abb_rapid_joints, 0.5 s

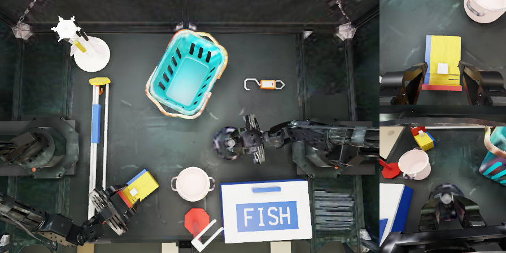R joints -14 -7 67 -51 -24 31, 15 -146 72, -15 74 -65, 98 20 0, 23. L joints -49 2 40 40 53 66, -147 178 76, 32 -41 -85, -76 -65 3, 49. Camera -1 3 888, 9 -1 -100, 0 -100 1
T_ROB_R: MoveAbsJ [-14.4,-7.4,66.8,-51.5,-24.4,30.7], vmax, fine, tool0;
T_ROB_R: g_MoveTo 23.0;
T_ROB_L: MoveAbsJ [-49.2,2.0,40.2,40.4,53.4,65.8], vmax, fine, tool0;
T_ROB_L: g_MoveTo 48.9;

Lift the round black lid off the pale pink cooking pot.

T_ROB_R: MoveAbsJ [-14.9,-0.9,68.2,-39.4,-29.4,19.0], vmax, fine, tool0;
T_ROB_R: g_MoveTo 7.0;
T_ROB_L: MoveAbsJ [-49.4,2.7,40.1,40.3,53.4,66.3], vmax, fine, tool0;
T_ROB_L: g_MoveTo 48.4;
